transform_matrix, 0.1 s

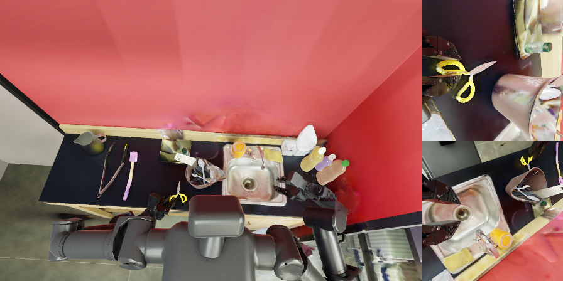R 299 -311 278, 37 44 -82, 88 -46 15, 30. L 247 231 28, 62 -37 -69, -41 -90 12, 28. Camera -5 8 1313, 45 1 -89, 6 -100 2
right matrix: 0.310 0.876 0.369 0.299 0.771 -0.459 0.442 -0.311 0.557 0.148 -0.817 0.278; gripper: 0.030
left matrix: 0.668 -0.410 0.621 0.247 -0.207 -0.904 -0.373 0.231 0.715 0.121 -0.689 0.028; gripper: 0.028

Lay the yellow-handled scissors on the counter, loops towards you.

right matrix: 0.310 0.876 0.369 0.299 0.771 -0.459 0.443 -0.311 0.557 0.147 -0.817 0.278
left matrix: 0.667 -0.409 0.622 0.248 -0.207 -0.905 -0.373 0.231 0.715 0.120 -0.688 0.026; gripper: 0.042
